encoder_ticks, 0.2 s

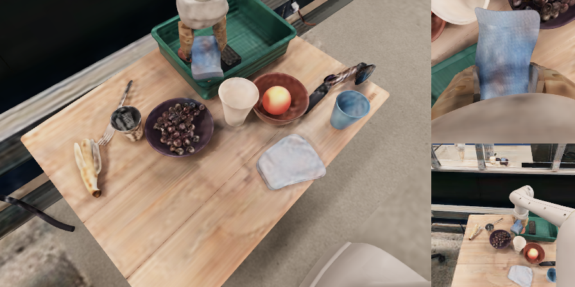R joints -6 52 42 60 -34 80 -107, 667 -155 145, 1 0 -100, 63 77 0, 58. Camera 336 192 616, 30 -35 -89, -76 -65 0
1984,2635,2527,2733,1659,2954,829,58

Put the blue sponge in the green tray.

1949,2661,2495,2666,1668,2973,630,17
